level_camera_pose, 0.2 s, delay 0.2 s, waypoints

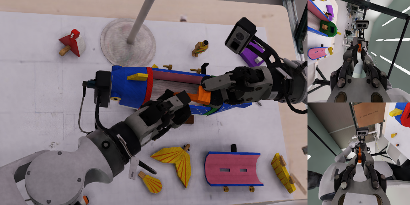R 251 558 203, -99 5 -13, 8 98 -20, 10. L 205 557 177, 80 5 60, -9 -97 21, 5. Camera 852, 26 92 28, 96 -27 0
R563640301401505487508598480010 L551639294580505560491403521005

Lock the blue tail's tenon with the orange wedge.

R563640301401505487508598480000 L551639294580505560491403521019
